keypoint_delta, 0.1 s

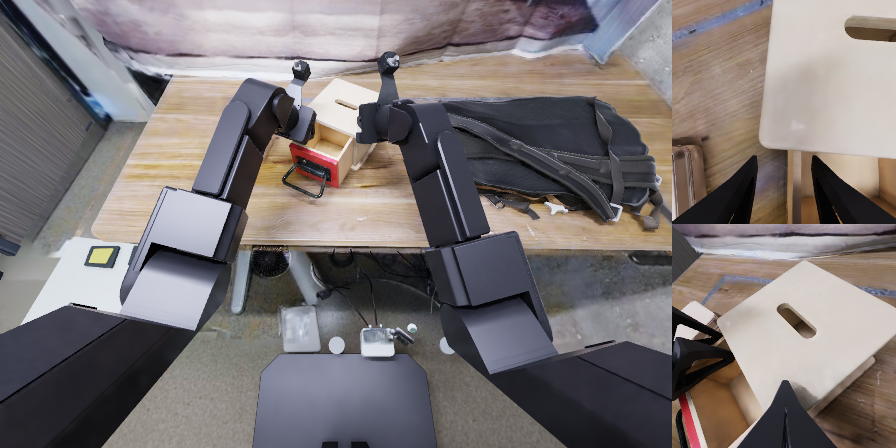R 49 378 459, -45 54 70, 89 23 39, 0. L -76 427 486, 26 82 52, 89 0 -45, 42. Base. Camera 509, 0 87 50, 100 0 0

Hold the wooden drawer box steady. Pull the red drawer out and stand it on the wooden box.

R497509501500498500500497501 L500506502494501500502501496 B500500500
